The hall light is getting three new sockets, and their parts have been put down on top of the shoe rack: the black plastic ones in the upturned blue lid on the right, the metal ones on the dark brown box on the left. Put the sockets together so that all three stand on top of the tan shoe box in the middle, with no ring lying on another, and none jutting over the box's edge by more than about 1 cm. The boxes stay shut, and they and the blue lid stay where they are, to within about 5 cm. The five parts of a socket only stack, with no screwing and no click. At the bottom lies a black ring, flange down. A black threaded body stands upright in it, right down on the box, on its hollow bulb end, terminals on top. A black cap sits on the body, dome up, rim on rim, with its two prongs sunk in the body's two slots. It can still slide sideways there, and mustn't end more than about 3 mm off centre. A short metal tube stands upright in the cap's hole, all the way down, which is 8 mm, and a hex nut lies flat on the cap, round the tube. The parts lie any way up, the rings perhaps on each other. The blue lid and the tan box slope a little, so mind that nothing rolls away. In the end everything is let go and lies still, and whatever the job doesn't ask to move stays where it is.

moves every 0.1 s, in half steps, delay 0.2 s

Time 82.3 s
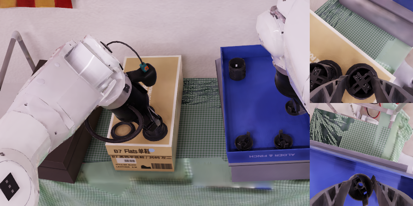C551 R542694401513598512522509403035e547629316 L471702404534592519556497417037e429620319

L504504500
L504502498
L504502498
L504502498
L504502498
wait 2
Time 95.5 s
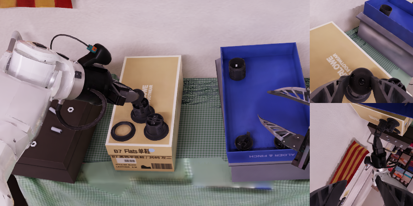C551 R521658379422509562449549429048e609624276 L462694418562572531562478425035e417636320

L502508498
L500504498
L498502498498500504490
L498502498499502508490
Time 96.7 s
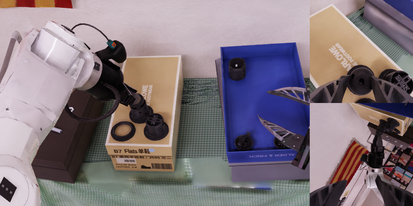C551 R521658379422509562449549429048e609624276 L462696417539589524566492425035e428632324

L508502501499502508490
L510502501
L506502499
L504504498
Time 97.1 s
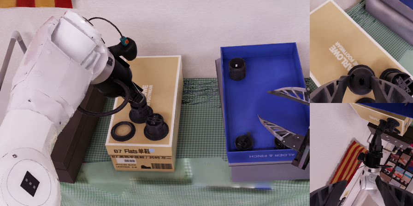C551 R521658379422509562449549429048e609624276 L463696418533592523565496424035e433631325

hold
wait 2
R501502506495502507500 L502504500
R499502510488504515500 L502508500
R499504514482506522500 L500510500
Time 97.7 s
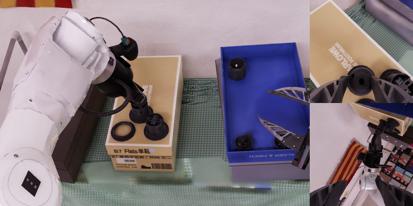C551 R522657379423509563448547429048e609624276 L463696418532592523565496424035e433632325

R498504518481508526500 L502510498
R498506518481508528500 L502506500500500500519
R498506518481508528500 L500502500498500500519
R500506520479508528500 L500502500498500500512
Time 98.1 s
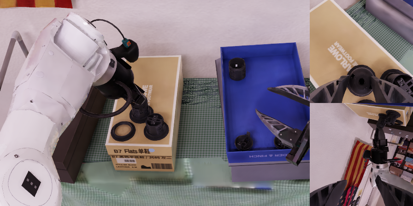C551 R522658382425504566437526427048e609626279 L463698418532592523565496424039e433632326

R498504520479508528500
R498504518479508528500
R498506518481508530500
R498506518481508530500 L498490496
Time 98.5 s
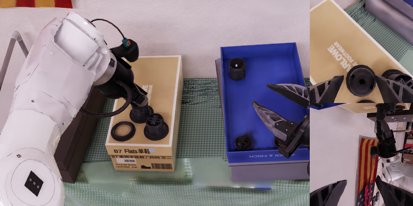C551 R522659387429499571429499429048e608629282 L463698418532592523565495424051e433632326

R498508518479508528500 L493478495
R498506518479508528500 L489452495
R498508518479506528500 L485432495
R498510518481506528500 L490424499e511462489
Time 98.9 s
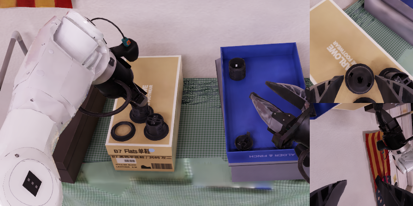C551 R522660391435495576428473436048e608633285 L463695416532592521565495424051e434630325

R498510520481508528500 L494426501e519466492
R498510518479508528500 L496456502
R498508518479508528500 L500480504
R498508518479508528500 L502496500
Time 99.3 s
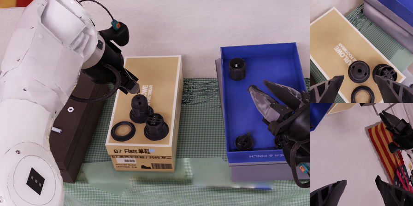C551 R522662395441494580433448447048e607636287 L461682416532592522566495425051e435626324

R496510519479508528500
R498510520481508528500
R498508520481508530500
R498508520479508530500
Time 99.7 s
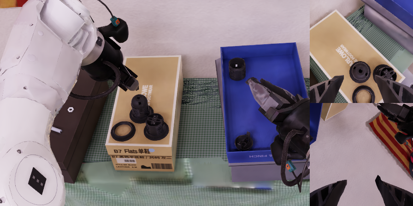C551 R522664398447495585444428460048e606639290 L461682416532592522565495425051e436625324

R498508518479508528500
R500508518479508528500
R500512520479510528500
R498512520479510528500
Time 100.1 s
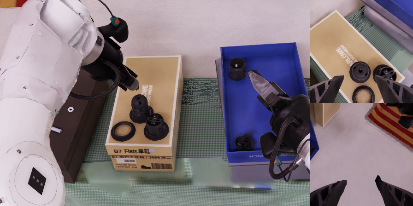C551 R522665402453498588460411477048e605643292 L461682416532592522565495425051e436625324

R498514518479508528500
R500512520481508528500
R500514520479508528500
R498512520479508528500
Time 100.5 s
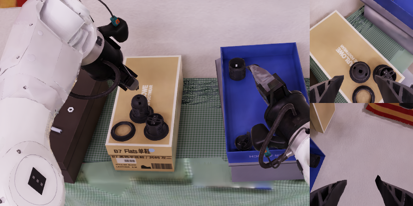C551 R522668406459503591479402494048e603646295 L461682416532592522565495424051e436625324

R498512520479508528500 Le508490497
R498514518479510528500 Le508490497
R500514518479510528500 L494500501
R498514520479508530500
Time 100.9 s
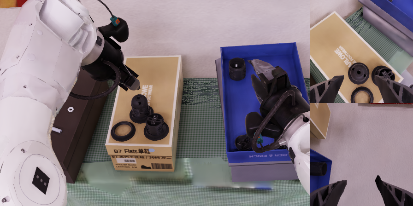C551 R522670410464509593500401510048e601650297 L461682416532592522565495424051e436624324

R500514520479508530500
R498514520479508528500
R498514520479508528500
R500514520479510528500
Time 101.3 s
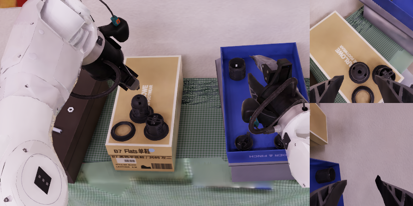C551 R522673414466516593523406525048e599653300 L461682416532592522565495425051e437624324

R502516520479510528500
R500518518479508528500
R500520520479508528500
R500520520479510528500
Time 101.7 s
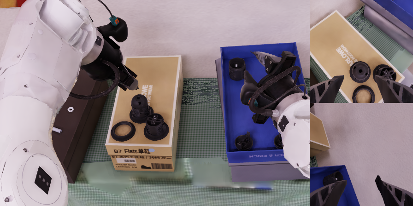C551 R522676418468524592544418537048e596657302 L461682416532592522565495425051e437624324

R500520520477510529500
R500518518479508530500
R500518520479508530500
R500522520477508529500
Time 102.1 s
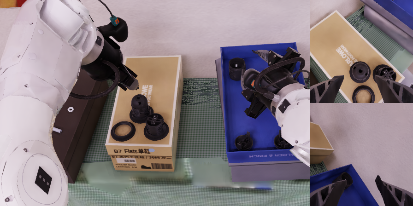C551 R522679422468531589563436545048e593660304 L461682416532592522565495424051e437624324

R500520518479510528500
R500520518479510528500
R498522518477508531500
R498526518479508530500
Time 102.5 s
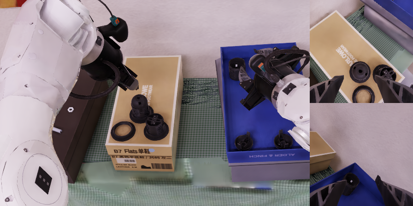C551 R522683426466538586577459549048e589663306 L461682416532592522565495424051e437624324

R498532518479510528500
R497524510486506516500 Le508492499
R497518506489504513500 Le508492499
R495522507488504515500
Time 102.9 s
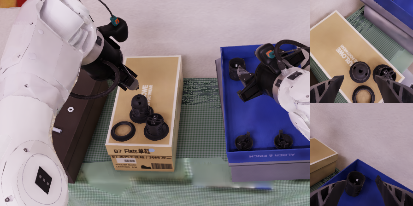C551 R522688429464543583585480548048e585666308 L461682416533592522565495424051e437624324

R495526507487504513500
R494520505491502511500
R496514502495500509500
R498514502495502509500
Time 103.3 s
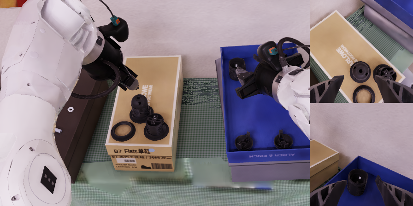C551 R521691430461545580588492547048e582668309 L461682416532592522565495424051e438623324

R496516502493504509500
R496518504491504509500
R496516504493502509500
R498510502496500504500
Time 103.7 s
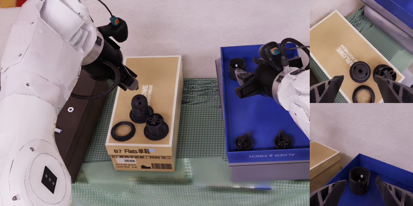C551 R520694431460546579589499545048e581669310 L461682416532592522565495425051e438623324

R498506500
R498504498
R498502498
hold
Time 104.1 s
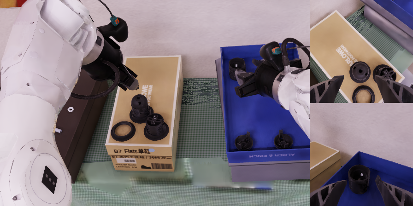C551 R520695431459546579589502545048e579669311 L461682416532592522565495424051e438623324

hold
R496506504498490502500
R495510511498482502500
R498512522500484500500
R493516527500484500500
R491516525500490500500
R493514525
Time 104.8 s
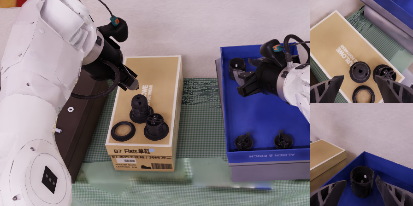C551 R518697434447546572582504557048e575666313 L461682416532592522565495424051e438623324

R490510517
R493506511
R499502506500500498478
R500498502500500498478
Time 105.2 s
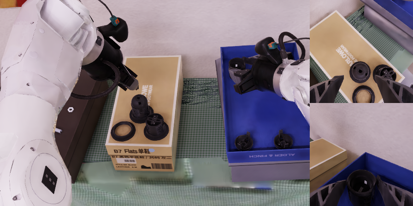C551 R516700438447546571581504558048e568665316 L461682416532592522565495424051e438623324

R500498500500500500488
R500498500500500500490
R502500502500500500490
R500500502500500500490
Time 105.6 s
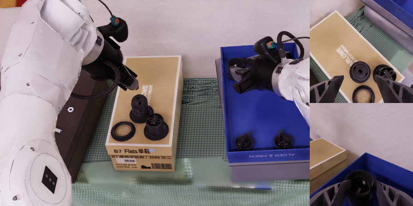C551 R516700438447546571581504558036e567664316 L461682416532592522565495424051e438623324

R500494500
R498490500
R500480502
R502472502
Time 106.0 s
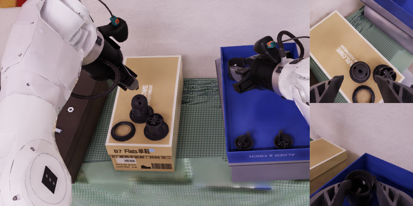C551 R516699438447546571581504558036e567664316 L461682416532592522565495424051e438623324

R500464504
R502464504
R500478502
R500492500
